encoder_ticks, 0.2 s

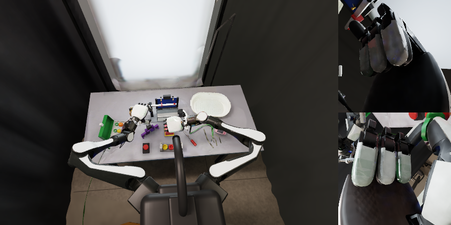R joints -8 -54 47 -112 38 9, 331 -15 176, -12 14 -98, -5 -99 -13, 2, tips 33 81 69, 37 56 73, 25 72 2, 41 69 -11, 56 66 -23. L joints 39 -41 39 150 46 -106, 429 131 195, 14 -79 -60, 89 -16 43, 41, tips 28 -107 75, 31 -44 82, 11 -76 7, 25 -76 -5, 40 -76 -18. Camera -139 41 1219, 50 -3 -87, -5 -100 1
1956,1436,2582,775,2477,2153,2,33,81,69,37,56,73,25,72,2,41,69,-11,56,66,-23,2492,1583,2486,3754,2568,841,41,28,-107,75,31,-44,82,11,-76,7,25,-76,-5,40,-76,-18

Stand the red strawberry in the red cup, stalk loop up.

1855,1382,2557,772,2420,2186,0,33,82,69,37,56,73,25,72,2,41,69,-11,56,66,-23,2601,1638,2480,3743,2610,922,47,28,-107,75,31,-44,82,11,-76,7,25,-76,-5,40,-76,-18
